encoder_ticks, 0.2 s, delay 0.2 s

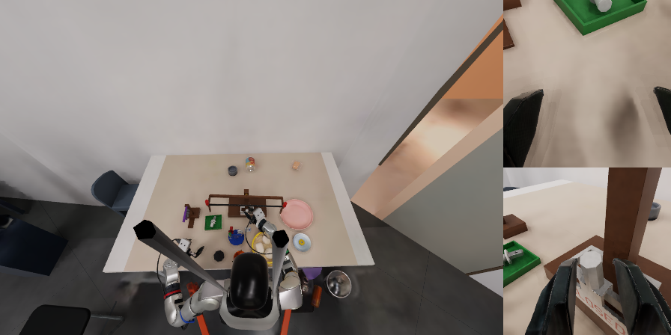R joints -41 -13 20 7 24 24 18, 398 37 109, 68 72 -15, 73 -68 -1, 28. L joints 18 45 30 -3 -30 20 -52, 235 303 30, 75 -40 -53, -43 -90 8, 83. Camera -71 -6 1077, 63 2 -78, 3 -100 0
1577,1899,2276,2128,2318,2318,2257,28,2256,2563,2394,2017,1708,2274,1453,83

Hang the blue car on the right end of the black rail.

1714,1809,2243,1889,2364,2393,2265,29,2226,2632,2361,1990,1707,2283,1397,83
